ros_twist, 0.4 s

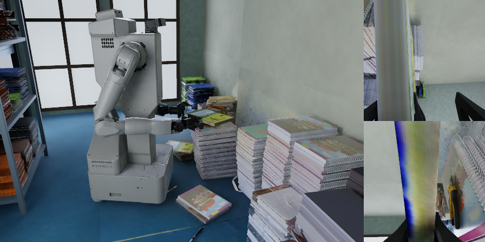R 401 34 540, 68 74 -3, -2 -3 -100, 23. L 326 145 562, 97 -25 8, -8 2 100, 74. Camera 447 -1693 1159, -9 93 -34, 99 10 0

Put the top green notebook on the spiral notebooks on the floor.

right_twist: {linear: {x: -0.003, y: -0.001, z: -0.005}, angular: {x: 0.00, y: 0.00, z: 0.01}}
right_gripper: {position: 0.000}
left_twist: {linear: {x: -0.046, y: 0.152, z: -0.009}, angular: {x: 0.07, y: -0.03, z: 0.02}}
left_gripper: {position: 0.075}
